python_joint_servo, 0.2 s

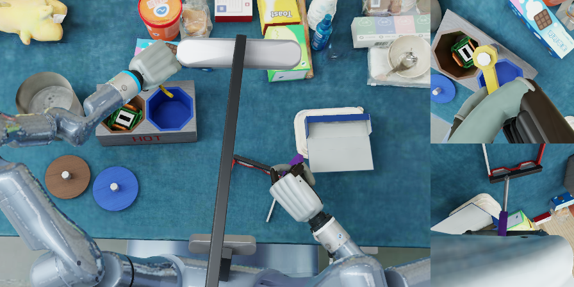R joints 17 -84 -7 -106 -113 79 -95, 283 -150 182, 71 -2 -70, 30 92 27, 11, tips -12 105 109, -27 119 132, -31 81 85, -49 78 81, -63 79 64. L joints -72 -48 -4 -108 49 34 43, 464 183 209, 0 0 -100, 68 -74 0, 36, tips 17 96 121, 36 128 136, 29 80 71, 47 78 67, 63 84 55. Camera -44 -4 1356, 30 3 -95, 10 -99 0
right.servo_j([0.291, -1.469, -0.126, -1.855, -1.974, 1.377, -1.660])
right.gripper.move(0.011)
right.move_thumb(-0.012, 0.105, 0.109)
right.move_index(-0.027, 0.119, 0.132)
right.move_middle(-0.031, 0.081, 0.085)
right.move_ring(-0.049, 0.078, 0.081)
right.move_little(-0.063, 0.079, 0.064)
left.servo_j([-1.255, -0.833, -0.076, -1.893, 0.859, 0.587, 0.742])
left.gripper.move(0.036)
left.move_thumb(0.017, 0.096, 0.121)
left.move_index(0.036, 0.128, 0.136)
left.move_middle(0.029, 0.080, 0.071)
left.move_ring(0.047, 0.078, 0.067)
left.move_little(0.063, 0.084, 0.055)

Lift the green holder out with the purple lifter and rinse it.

right.servo_j([0.408, -1.509, -0.073, -1.758, -2.017, 1.319, -1.717])
right.gripper.move(0.000)
left.servo_j([-1.266, -0.736, -0.102, -1.940, 0.882, 0.534, 0.688])
left.gripper.move(0.042)
left.move_index(0.036, 0.128, 0.135)
